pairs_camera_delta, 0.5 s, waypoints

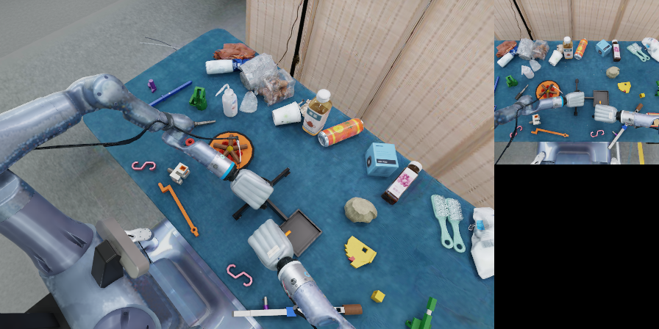R 55 226 749, 1 46 89, -66 -66 35, 13, tips -6 97 110, -21 114 140, -24 79 88, -41 80 79, -57 83 66. L 37 98 875, 20 29 94, 67 66 -35, 9, tips -1 100 113, 19 110 144, 19 78 80, 37 82 73, 54 83 64. Camera 850, 0 -46 -89

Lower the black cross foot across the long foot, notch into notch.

R: position x=+0 y=-1 z=+0 rotation rx=+0.1 ry=+0.1 rz=-0.2 grip=-13 thumb thumb_x=+0 thumb_y=+0 thumb_z=+1 index index_x=+0 index_y=+1 index_z=+0 | L: position x=-2 y=+3 z=+4 rotation rx=+0.6 ry=-0.5 rz=-0.4 grip=-9 thumb thumb_x=+0 thumb_y=+0 thumb_z=+1
